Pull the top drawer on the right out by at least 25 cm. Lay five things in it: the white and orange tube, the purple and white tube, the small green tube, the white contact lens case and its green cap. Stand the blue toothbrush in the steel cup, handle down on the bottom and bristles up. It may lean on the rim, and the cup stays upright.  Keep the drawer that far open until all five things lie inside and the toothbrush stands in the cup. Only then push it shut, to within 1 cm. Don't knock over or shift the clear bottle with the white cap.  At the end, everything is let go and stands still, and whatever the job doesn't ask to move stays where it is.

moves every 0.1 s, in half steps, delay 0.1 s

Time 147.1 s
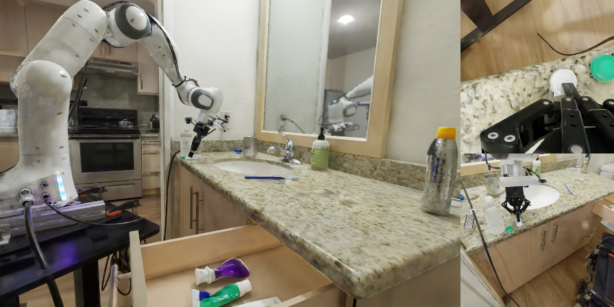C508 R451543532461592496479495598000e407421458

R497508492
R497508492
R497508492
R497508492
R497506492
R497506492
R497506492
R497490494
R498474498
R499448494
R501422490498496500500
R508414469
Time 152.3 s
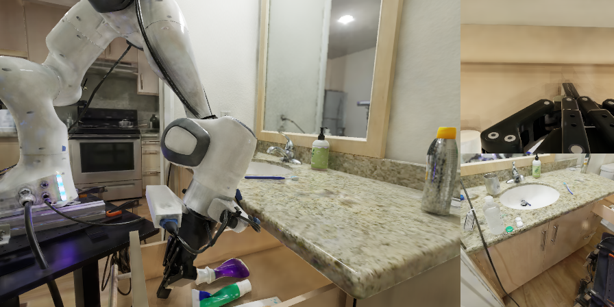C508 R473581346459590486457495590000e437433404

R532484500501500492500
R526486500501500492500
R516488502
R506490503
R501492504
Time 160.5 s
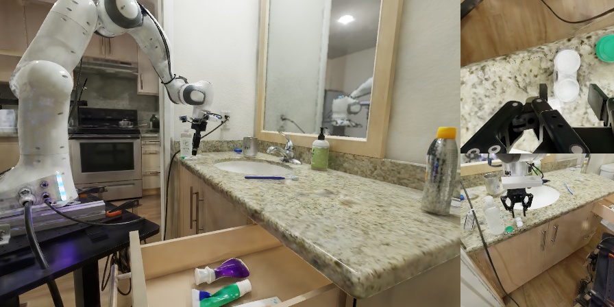C508 R456541531482598500481496598048e401414453

R503526510506496497500
R503518510506496497500
R503516508506496497500
R503514508506494497500
R503514508506494497500
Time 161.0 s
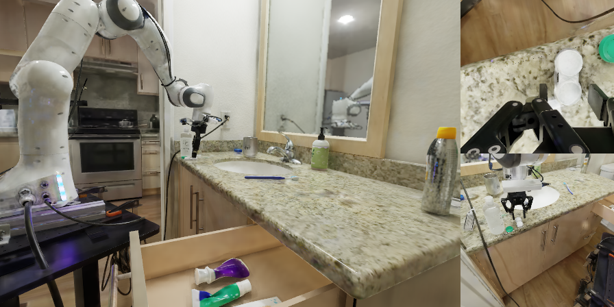C508 R456543531482598501480496598048e402415454

R501514506504496497460
R501512504502498498460
R500506502502498500460
R502502500502500500466
R502500500500500500471
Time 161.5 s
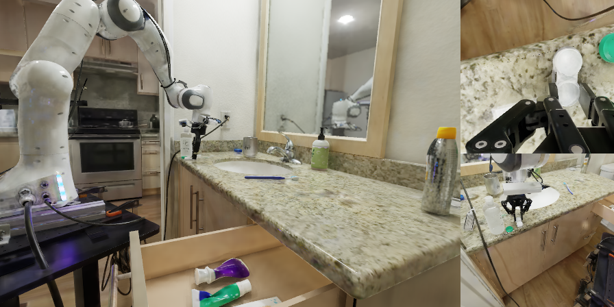C508 R456545532483599502478494597029e402415454

R502500498500500500471
R500500498500500500471
hold
hold
hold
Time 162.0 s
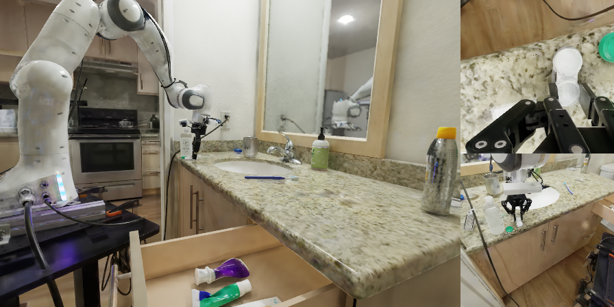C508 R457545532483599503478494597029e402415454

hold
R502488498
R504478497
R508460497
R508444497
R508440497
R503442495
R501456494
R499470494
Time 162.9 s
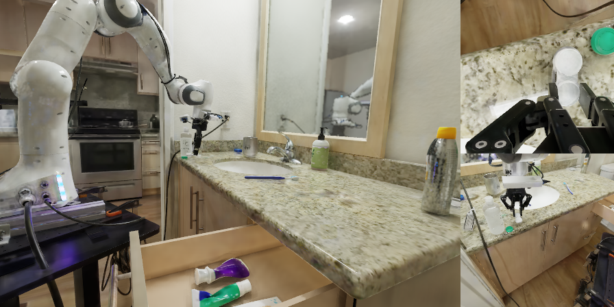C508 R458539533484599504479492597029e401413452

R499480494
R499484492
R501486494
R503488495
R506492497
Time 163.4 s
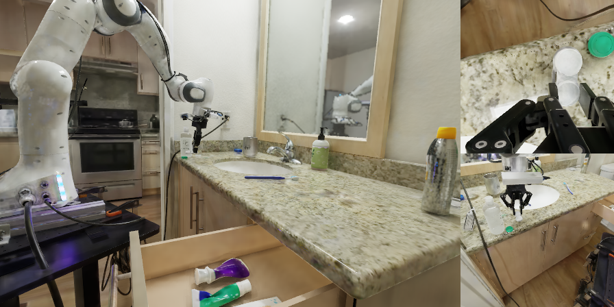C508 R457537532483598503478493597029e401412451

R504498497
hold
hold
hold
hold
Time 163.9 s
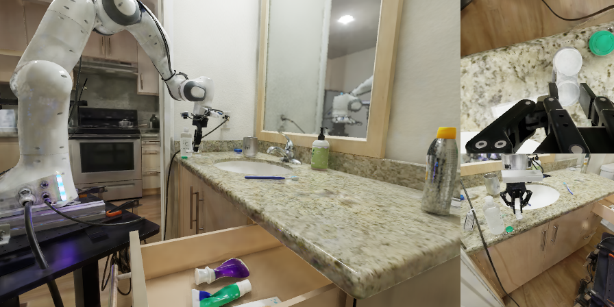C508 R458536532483599503478494597029e401412451

hold
hold
hold
hold
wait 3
R505494491
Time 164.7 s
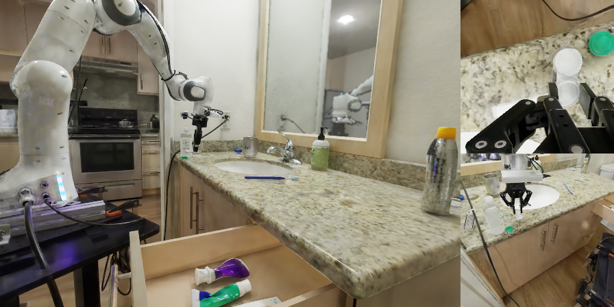C508 R458536532483599502478494597029e400412451

R508484485
R514482456
R519480431500498500490
R524480392
R526478363502492502490
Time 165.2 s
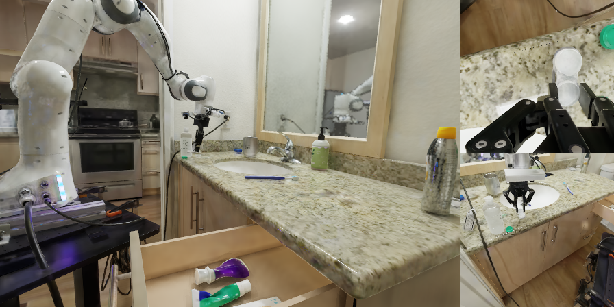C508 R461535527484599501480495598029e400411449

R530480334502490502490
R530480318504488499490
R527482311504488499490
R523486311506488499490
R521490313508488497490
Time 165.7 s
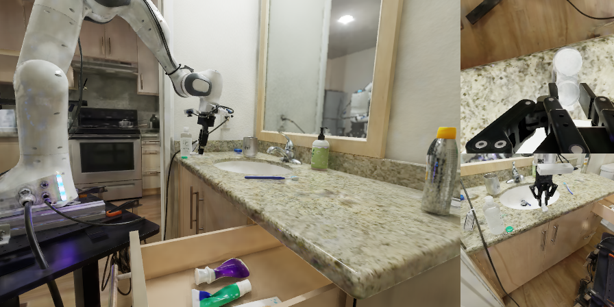C508 R469534501483598499478497598029e399406439

R519494318508488497490
R520500320507488495490
R520504322507488495490
R518508322507488495490
R518510322505488495490
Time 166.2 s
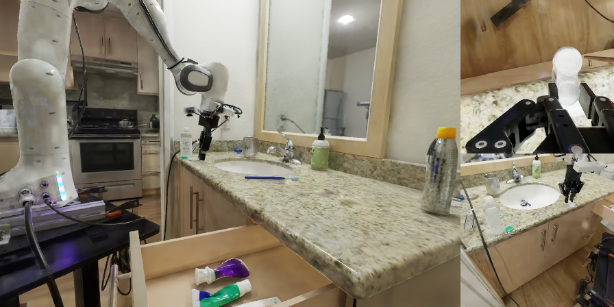C508 R475535461481598499475496597029e396401427

R518514324505488493490
R519518326505488493490
R517522326505488493490
R515526326505488493490
R515532326505488493490
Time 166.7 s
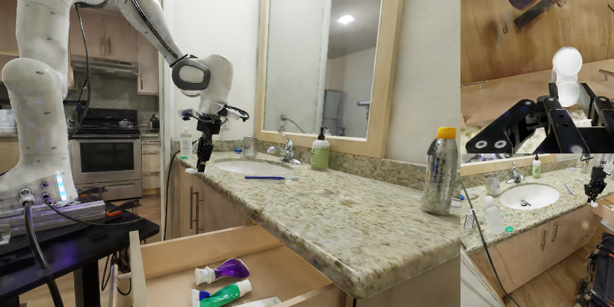C508 R478539430481598499473495596029e397401420

R517538326505488493490
R517546326503488495490
R517552326503488495490
R519556328501490496490
R523558327503490495490
